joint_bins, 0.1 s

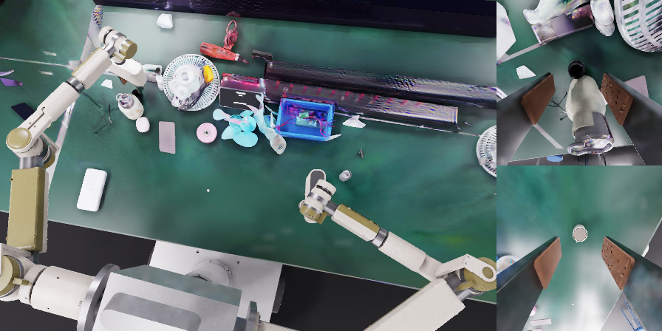R joints -15 45 -116 -103 -86 -29, 381 -280 127, -3 0 -100, -98 -17 3, 50. L joints 10 68 -43 -87 86 -5, 642 419 103, -9 2 -100, -26 -96 0, 59. Camera 205 -121 1420, 19 5 -98, 25 -97 0

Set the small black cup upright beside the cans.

128 128 128 128 128 128 149 129 129 129 129 126 128 183
